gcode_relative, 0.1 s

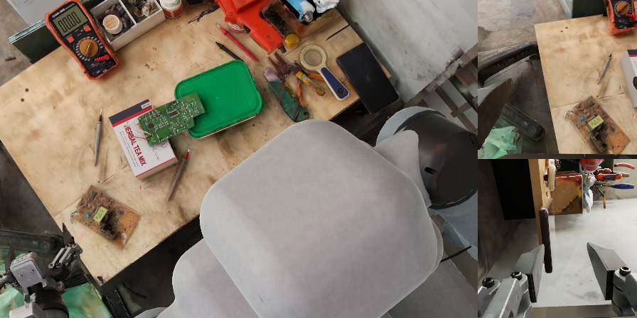R 75 -411 26, 99 -11 0, 0 0 100, 42. L 301 334 259, 79 -21 -58, -24 -97 2, 101. Camera 52 57 1368, 12 -9 -99, -61 -79 0

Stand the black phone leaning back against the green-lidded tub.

T1 G91 G1 X0.1 Y-0.2 Z-1.6 A0.0 B0.0 C0.0 S43.0
